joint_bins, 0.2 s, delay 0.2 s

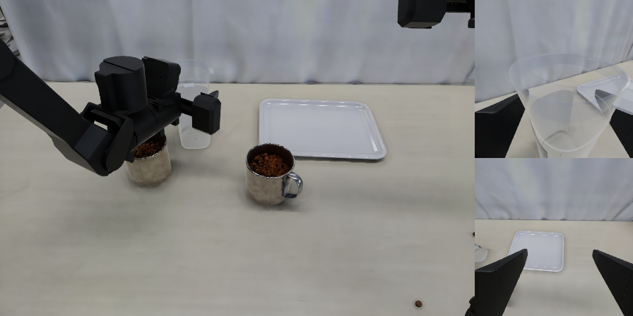R joints 0 70 74 -45 -1 0, 349 -304 290, 75 1 -66, 0 -100 -1, 86. L joints -29 115 46 59 0 0, 448 51 119, 86 -48 -16, -49 -87 0, 86. Camera -82 -20 465, 70 -2 -71, -2 -100 1

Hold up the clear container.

128 128 128 128 128 128 255 128 128 128 128 127 127 150
